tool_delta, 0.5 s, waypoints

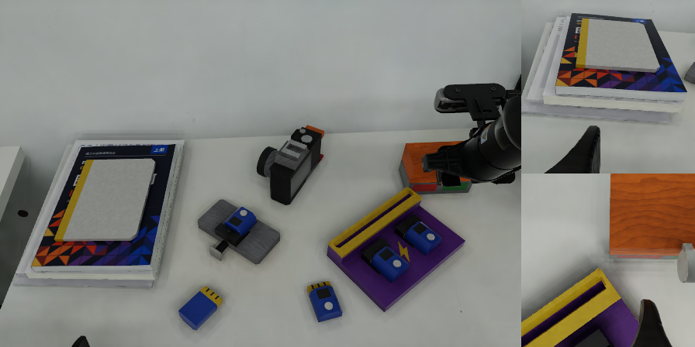R 267 483 430, -1 89 46, 100 0 3, 43. L -254 440 167, 9 33 94, 99 -11 -6, 100. Camera 581, -3 74 67, 100 4 0

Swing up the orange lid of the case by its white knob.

R516508486500506502501 L500500500
